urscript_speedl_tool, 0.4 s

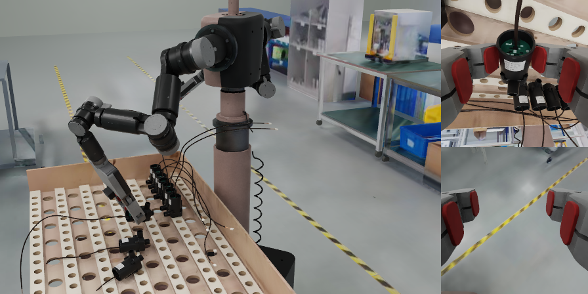R -284 703 2541, -70 65 29, 38 -1 93, 106. L -293 824 1556, 31 89 33, -58 -10 81, 40. Base. Camera 896, 0 34 94, 100 0 0

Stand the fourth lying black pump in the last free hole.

speedl(in_tool([-0.001, 0.001, -0.001, 0.00, 0.00, 0.00]), a=5) # right
rq_move(0) # right
speedl(in_tool([-0.046, -0.006, 0.000, -0.34, 0.05, 0.59]), a=5) # left
rq_move(159) # left
set_base([0.000, 0.000, 0.000])
